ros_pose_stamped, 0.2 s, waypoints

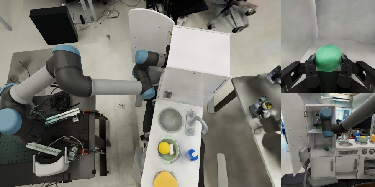R 934 279 285, 94 0 -35, 0 -100 0, 45. Camera 633 -270 1133, 3 41 -91, 100 -7 0
pose: {position: {x: 0.9339, y: 0.2790, z: 0.2846}, orientation: {x: 0.820, y: 0.000, z: 0.572, w: 0.002}}
gripper: {position: 0.0451}

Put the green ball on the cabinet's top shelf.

pose: {position: {x: 0.9347, y: 0.2788, z: 0.2804}, orientation: {x: 0.821, y: -0.001, z: 0.572, w: 0.001}}
gripper: {position: 0.0053}
